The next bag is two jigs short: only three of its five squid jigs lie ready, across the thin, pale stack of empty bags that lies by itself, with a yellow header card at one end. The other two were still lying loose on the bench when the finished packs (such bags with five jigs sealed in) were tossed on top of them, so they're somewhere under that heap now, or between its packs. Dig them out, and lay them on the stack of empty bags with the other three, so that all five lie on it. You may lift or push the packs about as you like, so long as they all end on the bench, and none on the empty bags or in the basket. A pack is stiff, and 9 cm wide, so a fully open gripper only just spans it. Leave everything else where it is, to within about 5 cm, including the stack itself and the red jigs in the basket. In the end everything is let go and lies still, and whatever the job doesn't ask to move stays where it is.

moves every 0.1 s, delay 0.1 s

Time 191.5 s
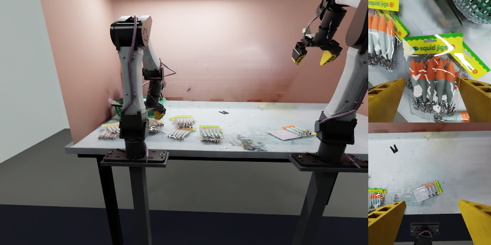C520 R632509447505591542600497495095 L457575449473596510566511575093

L507504508507504492500
L508502509505504494500
L508501509504504495500
L507501507503504496500
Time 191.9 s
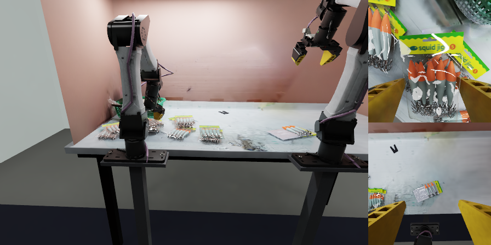C520 R632509447505591542600497495095 L457576449477596514566504575093

L506501507503504496500
L505500506502503497500
L505500505502502498500
L503500504
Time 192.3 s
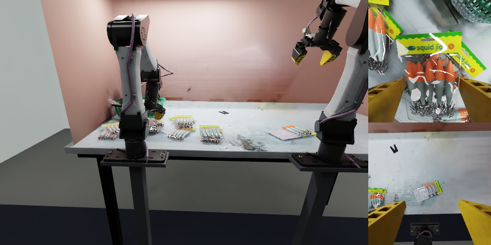C520 R632509447505591542600497495095 L458577450480597517568502573093

L502500503
hold
hold
hold
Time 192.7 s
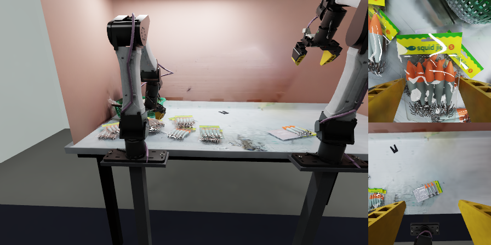C520 R632509447505591542600497495095 L458577451481597518568500573093

hold
L499500500500499500460
L499500500500499500460
L499500499499500500460
L500500499499500500460
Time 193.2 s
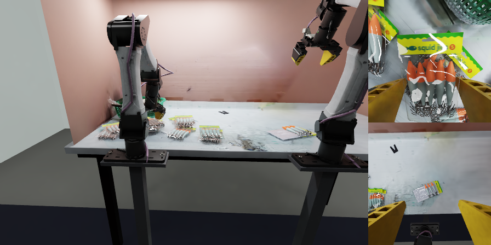C520 R632509447505591542600497495095 L459577451481597518568500573090

L500500499499500500460
L502486496499502500490
L504472493499504500490
L514463495500509500490
L523460500501513500490
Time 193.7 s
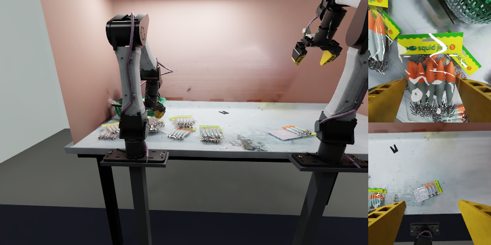C520 R632509447505591542600497495095 L459573450482597518569500572090

L535474504499516500490
L540487505498516501490
L542495506497515501490
L542500508497514501490
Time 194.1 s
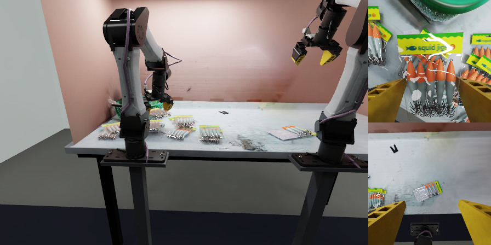C520 R632509447505591542600497495095 L471565452486596523582498558090

L541501511498513501490
L541500512499513500490
L542499513499513500490
L542499513499513500490
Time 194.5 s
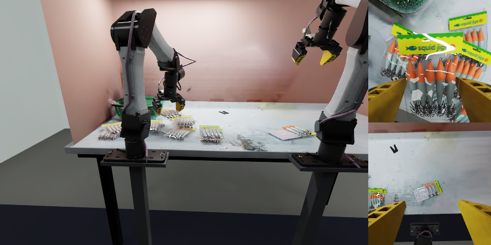C520 R632509447505591542600497495095 L483565455489596524589499546090

L529499509499510501490
L526501507499509501490
L523502507499509501490
L526502508499509501490
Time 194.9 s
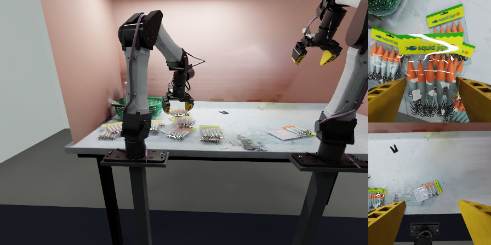C520 R632509447505591542600497495095 L492565459491596525593499537090

L521502507499508501490
L514506505499506501490
L508510504499504501490
L507512504499503500490
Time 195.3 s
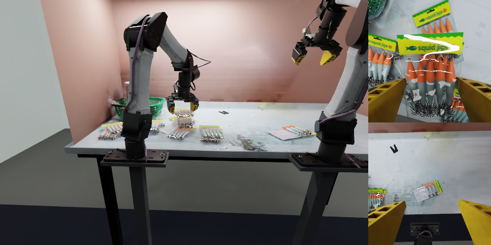C520 R632509447505591542600497495095 L498566460493597525595499531090

L508512504500503500490
L508513503500503500490
L507514502500503501490
L506516500499503501490
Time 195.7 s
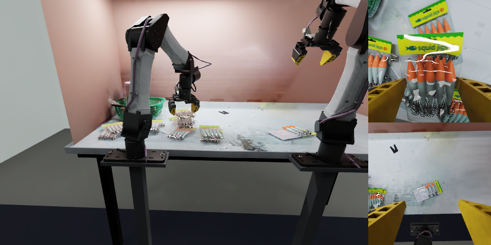C520 R632509447505591542600497495095 L499568461494596526596499529090

L505515500499503501490
L504511500
L503508500
L503507500
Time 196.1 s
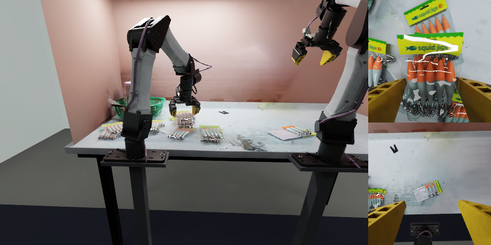C520 R632509447505591542600497495095 L500570462494596526596498528089

L502507499
L502507498
L502506498
L501504499
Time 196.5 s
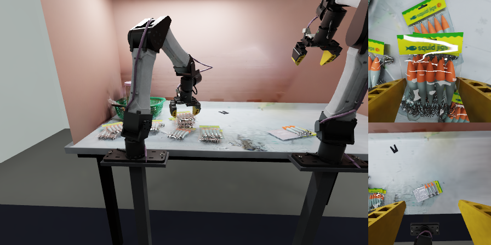C520 R632509447505591542600497495095 L500572462494596526596499527089

L500502500
hold
hold
hold
L499499500500499500514
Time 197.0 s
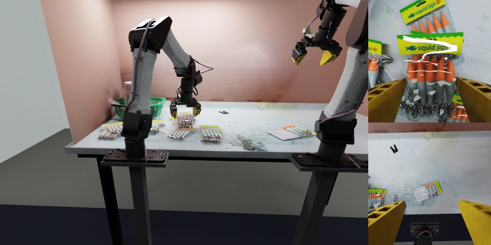C520 R632509447505591542600497495095 L501572462494597525596500526089

L499498500500500500505
L499488500500500500505
L499478500
L495468499500500501500
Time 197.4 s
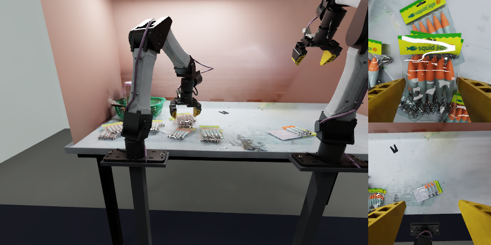C520 R632509447505591542600497495095 L501572462493597525596500526093

L491459499500501501500
L478465495500503502500
L468473491501505504500
L458484488500506505500
